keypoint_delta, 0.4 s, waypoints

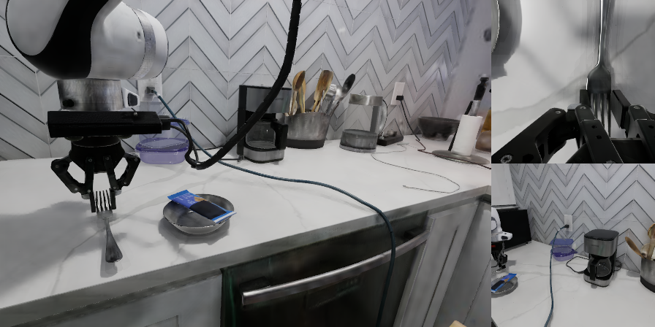R -250 229 427, -2 100 -2, -84 -3 -54, 23. Camera 269, 2 31 95, 100 -5 0

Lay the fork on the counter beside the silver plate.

R493513504486498491525500517
